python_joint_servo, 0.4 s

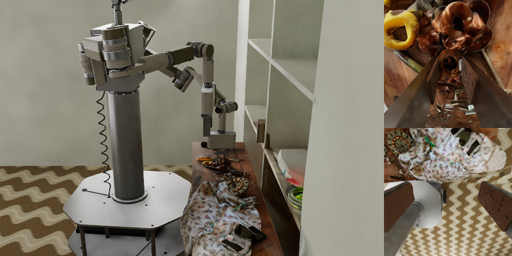R joints 7 33 -112 -84 -92 -124, 433 -373 426, 1 2 -100, -1 -100 -2, 84. L joints 33 79 -54 114 -66 36, 478 160 44, 0 1 -100, 99 10 0, 27. Camera 512 -1775 941, -9 93 -34, 100 10 0
right.servo_j([0.115, 0.582, -1.949, -1.471, -1.614, -2.167])
right.gripper.move(0.084)
left.servo_j([0.583, 1.383, -0.937, 1.992, -1.160, 0.626])
left.gripper.move(0.027)

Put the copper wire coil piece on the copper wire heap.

right.servo_j([0.115, 0.578, -1.945, -1.472, -1.615, -2.176])
left.gripper.move(0.042)
